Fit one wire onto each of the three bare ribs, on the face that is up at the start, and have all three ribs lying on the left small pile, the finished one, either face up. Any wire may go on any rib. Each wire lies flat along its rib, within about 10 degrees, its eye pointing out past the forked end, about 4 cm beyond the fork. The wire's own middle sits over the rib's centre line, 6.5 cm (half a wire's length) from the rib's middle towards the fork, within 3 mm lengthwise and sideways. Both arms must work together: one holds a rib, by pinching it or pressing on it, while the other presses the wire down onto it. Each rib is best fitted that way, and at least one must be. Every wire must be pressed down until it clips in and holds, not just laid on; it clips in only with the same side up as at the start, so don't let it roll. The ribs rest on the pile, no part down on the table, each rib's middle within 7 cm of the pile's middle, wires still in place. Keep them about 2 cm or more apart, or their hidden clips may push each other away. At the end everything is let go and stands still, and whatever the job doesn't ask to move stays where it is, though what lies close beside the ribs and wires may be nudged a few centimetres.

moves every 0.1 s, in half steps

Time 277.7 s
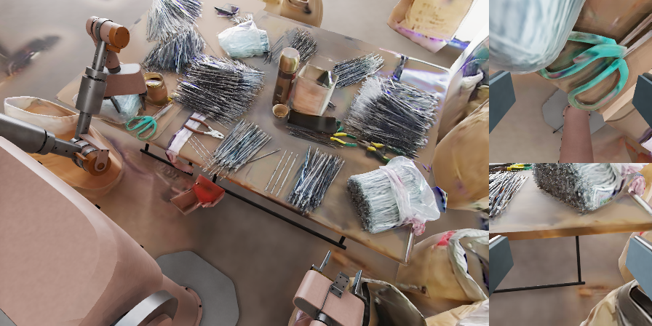C560 R564693282550539577584500445078e492663149 L403692409499600495599502514078e386669352

R496498508497500502460 L505500497502498499460
R492498513495500503460 L509500492502496499460
R483494533490498507460 L519498485503494501460e486508497
R476492550483498511469 L530496480506490501466e485510496
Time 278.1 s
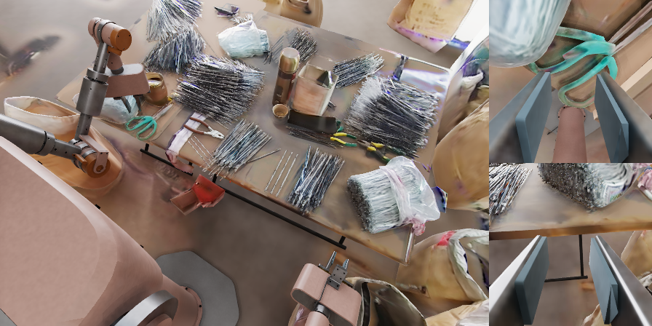C560 R561692287548546575584500446022e492668158 L407691408499600497598501518021e386670351

R464482576478498514484e480578640 L542494472511490502480
R457478591473498518495e485584687 L553494467514486503494
R455474602474498519500 L559494463513484501500e511508473
R455474606473498518500 L559494463511484502500e503506483
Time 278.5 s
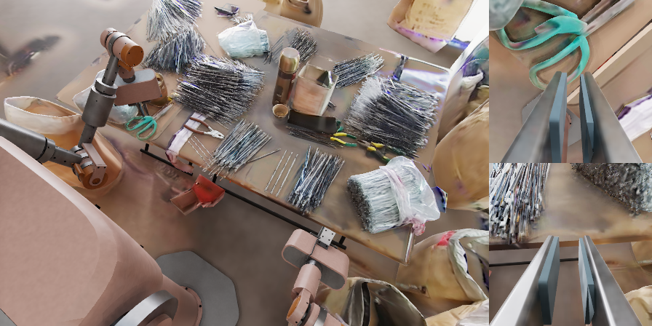C560 R553689304540565564585499448012e492682193 L418689402497600507596501530008e388671346

R455478606473498518500 L556496465512488504500
R455482606475496517500e563504686 L556498465513486506500
R455486606475496517500e579488666 L559500463512484507500
R459490604474494515500 L559500463511484505500e509496496
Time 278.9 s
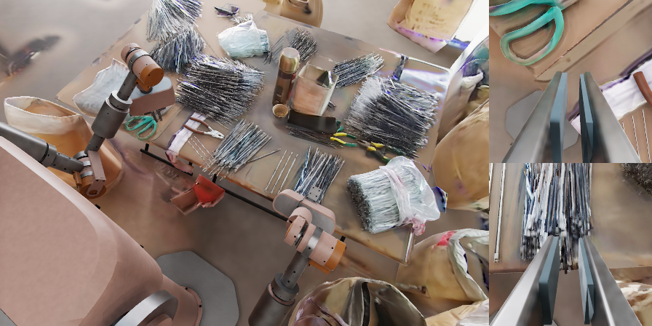C560 R545687325530581550586500450012e502683231 L430689395493599516591500541007e392671342

R460494606474496515500 L558502464511486505500e504496507
R460500606474496515500e554446635 L556504465512488507500
R462508605474496515500e561442618 L557508467513486508500
R470512604474494512500 L557510467512486507500e514484522
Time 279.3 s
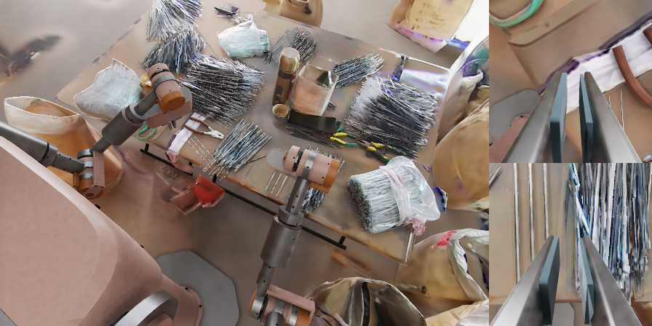C560 R537688347519592535587500451012e511671258 L442690388486596523585500552007e395669343

R469518602476494511500 L556514468510486508500e514480529
R467522601477496513500e534418598 L554516469511486509500
R470528589479496512500e543420582 L547520473508488509500
R476528576482494509500 L539524476507490507500e518476527
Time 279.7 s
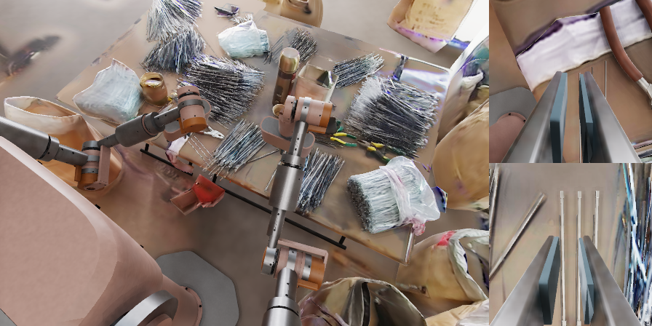C560 R532692367511597521589500454012e517656276 L453694382479594528579500561007e398665347

R485526550487498506500 L523522485505496504500
R488528529492500503500 L510518493502500503500
R492532513e519488507 L502524496
R494534502e524502496 L501530497e486496529
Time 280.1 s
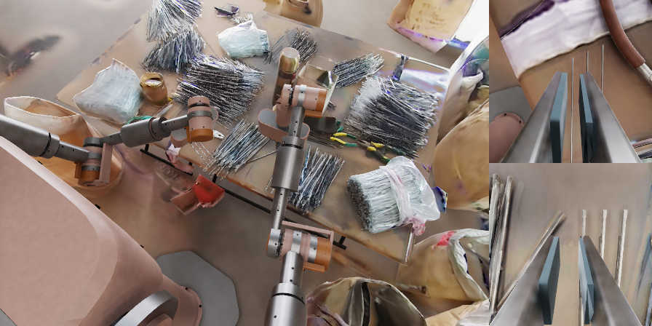C560 R529698374509598517589500454012e519649282 L456699381477593529578500562007e399663350

R501528494 L496524498e482494538
R499520496 L493514504
R496512498 L498506501
R496508498
